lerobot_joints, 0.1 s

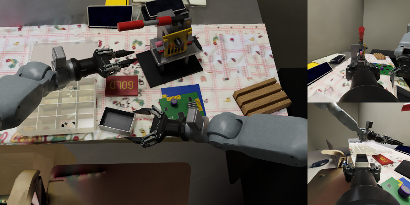R joints 11 51 -86 84 68 21 -15, 496 60 20, 29 89 -34, 95 -31 -1, 88. L joints 160 65 -81 -41 -110 -31 55, 687 37 112, 32 -93 -17, -94 -33 0, 30. Camera 111 13 876, 47 -3 -88, -7 -100 0
{"right_j1.pos": 11.3, "right_j2.pos": 51.1, "right_j3.pos": -86.2, "right_j4.pos": 83.9, "right_j5.pos": 67.9, "right_j6.pos": 20.9, "right_j7.pos": -15.0, "right_grip.pos": 87, "left_j1.pos": 159.9, "left_j2.pos": 64.8, "left_j3.pos": -80.8, "left_j4.pos": -41.0, "left_j5.pos": -110.2, "left_j6.pos": -31.0, "left_j7.pos": 55.3, "left_grip.pos": 30}

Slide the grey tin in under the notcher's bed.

{"right_j1.pos": 11.3, "right_j2.pos": 51.3, "right_j3.pos": -86.1, "right_j4.pos": 83.4, "right_j5.pos": 68.0, "right_j6.pos": 21.0, "right_j7.pos": -15.5, "right_grip.pos": 46, "left_j1.pos": 159.9, "left_j2.pos": 64.8, "left_j3.pos": -80.8, "left_j4.pos": -41.0, "left_j5.pos": -110.2, "left_j6.pos": -31.0, "left_j7.pos": 55.3, "left_grip.pos": 30}
